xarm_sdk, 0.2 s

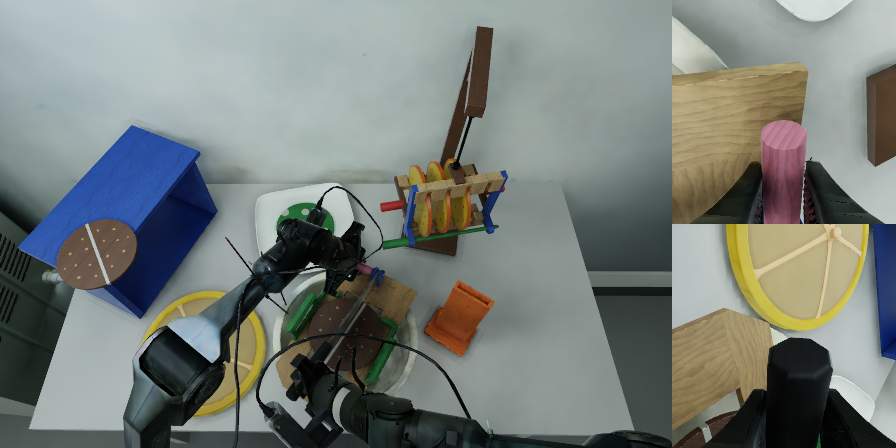R 153 57 202, 42 56 -72, 48 53 70, 21. L 388 -35 131, 22 -38 -90, 82 -42 39, 15. Camera -2 -11 944, 51 2 -86, 0 -100 -2
right.set_servo_cartesian([152.8, 56.6, 202.2, 135.8, -2.6, 140.2])
right.set_gripper_position(182)
left.set_servo_cartesian([387.8, -35.2, 131.0, 156.7, 12.8, 57.5])
left.set_gripper_position(131)

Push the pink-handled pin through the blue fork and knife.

right.set_servo_cartesian([150.8, 54.9, 199.2, 136.7, -4.0, 138.6])
right.set_gripper_position(0)
left.set_gripper_position(0)
